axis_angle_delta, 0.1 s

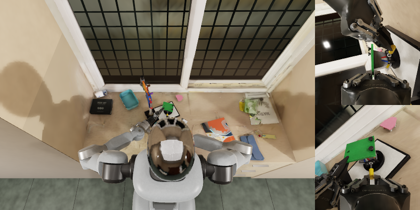R 484 -29 41, 76 28 -58, -14 -80 -58, 11. L 528 4 93, 76 -64 -13, 4 25 -97, 6. Camera -151 26 1309, 50 2 -86, 0 -100 -2

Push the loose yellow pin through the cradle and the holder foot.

right position: 0.2 0.0 0.0; rotation: 0.00 0.10 -1.00 0.4; gripper: 0.0
left position: 0.0 0.0 0.0; gripper: 0.0
